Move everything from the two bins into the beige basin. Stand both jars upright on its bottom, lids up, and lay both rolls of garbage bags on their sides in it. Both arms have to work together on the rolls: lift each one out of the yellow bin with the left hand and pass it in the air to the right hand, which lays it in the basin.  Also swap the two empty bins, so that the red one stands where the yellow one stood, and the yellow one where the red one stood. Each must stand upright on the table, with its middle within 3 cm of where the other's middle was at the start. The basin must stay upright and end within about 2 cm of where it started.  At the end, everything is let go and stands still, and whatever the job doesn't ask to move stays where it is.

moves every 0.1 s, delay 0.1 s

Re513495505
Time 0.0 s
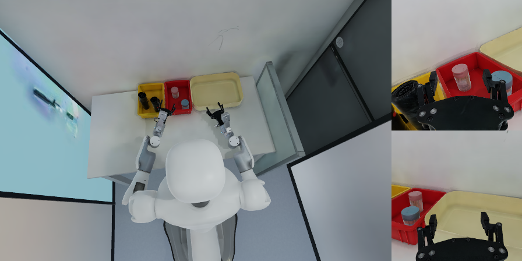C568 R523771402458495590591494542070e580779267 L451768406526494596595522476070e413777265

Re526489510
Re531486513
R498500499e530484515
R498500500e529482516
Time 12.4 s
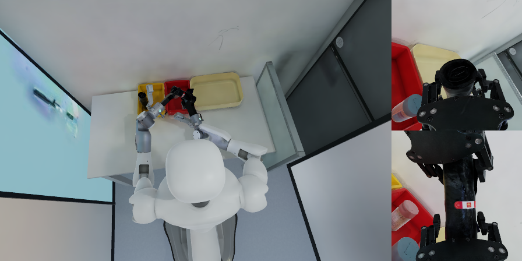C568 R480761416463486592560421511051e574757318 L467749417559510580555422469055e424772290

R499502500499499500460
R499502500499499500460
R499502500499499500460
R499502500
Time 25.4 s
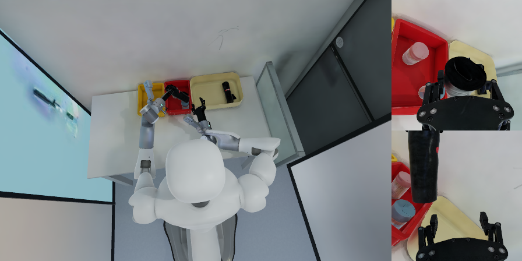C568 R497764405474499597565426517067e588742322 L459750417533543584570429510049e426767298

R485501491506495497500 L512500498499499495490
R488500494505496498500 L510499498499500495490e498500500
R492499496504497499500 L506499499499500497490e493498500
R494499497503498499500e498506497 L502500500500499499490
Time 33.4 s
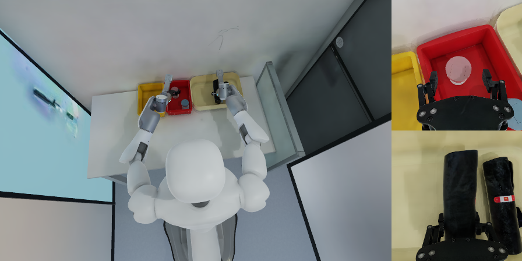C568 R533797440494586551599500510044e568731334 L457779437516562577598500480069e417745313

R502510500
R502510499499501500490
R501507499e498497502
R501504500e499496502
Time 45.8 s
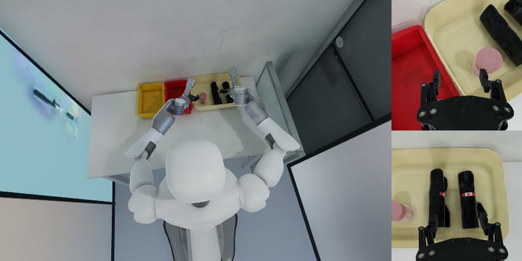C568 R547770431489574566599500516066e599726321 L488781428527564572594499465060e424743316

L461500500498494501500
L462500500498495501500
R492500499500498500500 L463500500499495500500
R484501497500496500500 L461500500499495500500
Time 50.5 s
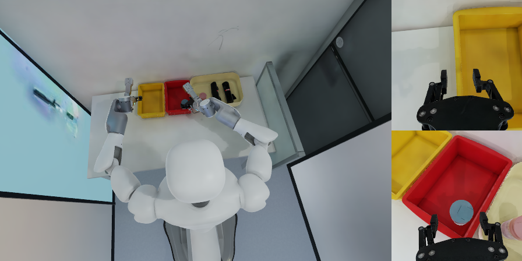C568 R480777414450567555575500567066e578730332 L397781423494576564600500508040e393732302

R495515509500494499500 L499507502500500500494
R494516510500493500500 L499514505500500500494
R495516510500494500500 L499519506499500500492
R497513509500496500500 L500519506499500500495
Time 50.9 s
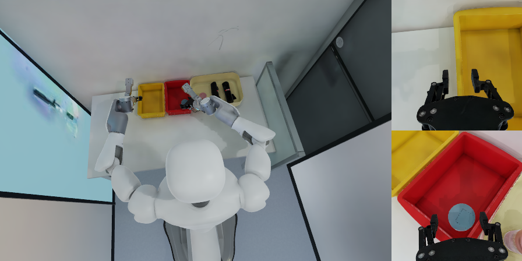C568 R478784417445567551568500573066e575730333 L396784425494576565600500508034e394732303

R495509506500497500500 L499516505
R496507504 L499513504
R496505502 L499511502
R497505501 L500509502
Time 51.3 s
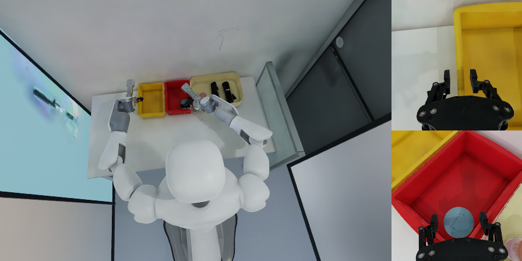C568 R477788420444567549566500575066e572730333 L396790427494576564600500508031e397733305

R497506500 L500509502
R498504500 L500507501
R497504500 L500507500
R496505500 L500508501
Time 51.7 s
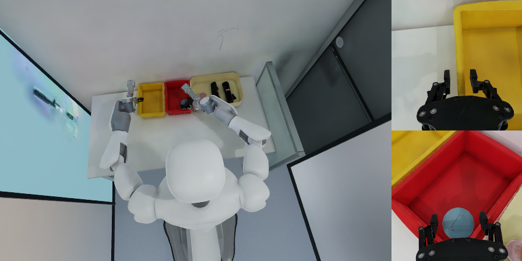C568 R477789420444567550566500575066e571731334 L396792428494576564600500508031e398733306

R496505499 L500508500
R498503499499499500460 L500505499499500500469
R499501499499499500460 L500503499500500500469
R499499500500499500460 L500503499500500500481
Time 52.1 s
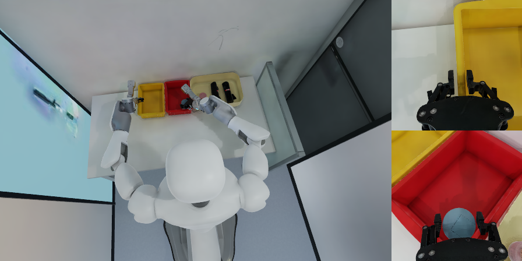C568 R476791420444567549566500575052e570731334 L396794428494577564600500508016e399734307

R498499500500500500460 L500502499500500500489
R498499499500500500460 L499502499500500500489
R498499499500500500460 L499502499500500500489
R498499499 L499502499
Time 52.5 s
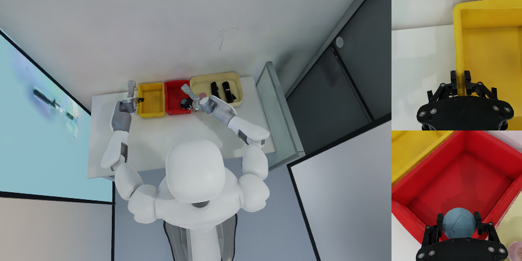C568 R476791420444567549566500575049e570731334 L396794428495576564600500508012e399734307

R498499499 L499502499
R498499499 L499502499
R498499499 L499502498
R498499499 L499502498
R498499499 L499502499
L499502499
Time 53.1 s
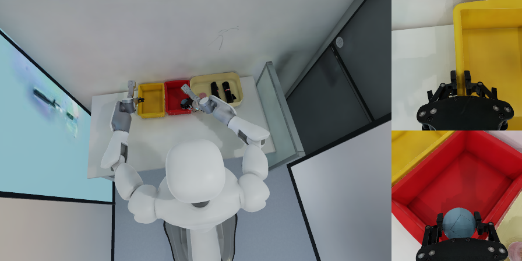C568 R476791420444567549566500575049e570731334 L396794428495576565600500508012e399734306

L499502499
L499502499
L499502499
L499502499
hold
R500486500
R500473500
R501462503
R502460503
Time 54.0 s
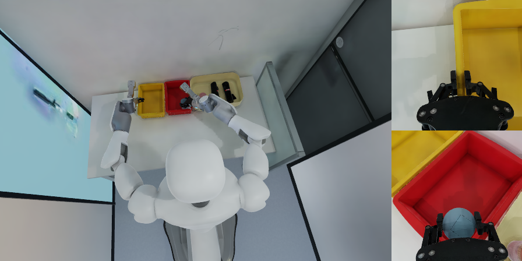C568 R475785419444568548565501576049e571729334 L396794428495576565600500508012e399734306

R501460503
R505461506501502500490 L496495499
R508463509501504500490 L494490498
R507476508501503501490 L494490498
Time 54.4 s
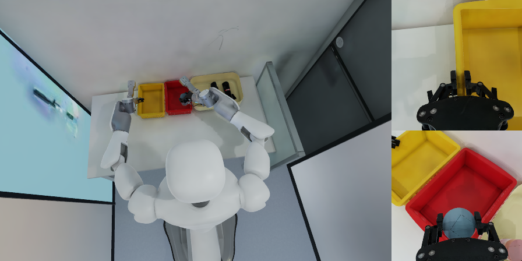C568 R476770420445568549567500574049e572723335 L396794428495577564600500508012e398734306

R512488513501506501490 L489487498
R521495520500510500490 L483484496501499499490
R526497525500512500490 L473487492
R526499526500513500490 L472491489501498499490
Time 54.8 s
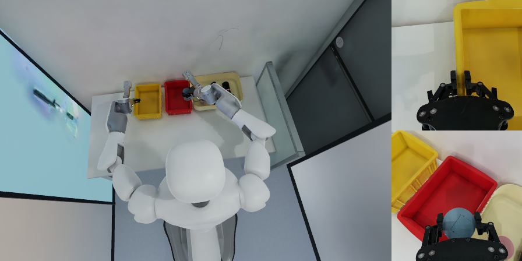C568 R482765427450567555574500567049e573721335 L389791425494577563600500509012e395732304

R526501525500513500490 L470494488
R526501525500513500490 L471495487501498500490
R526501525500513500490 L470495487
R526500525500513500490 L470496488
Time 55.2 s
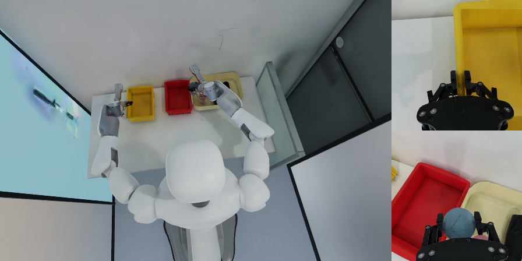C568 R492765437461567563585500553049e570722336 L377790419492577563599501512012e389731298

R526500526500513500490 L469496488501498500490
R527500526500513501490 L468496487
R523503523500512501490 L469495487501498499490
R521507520500511500490 L469496488
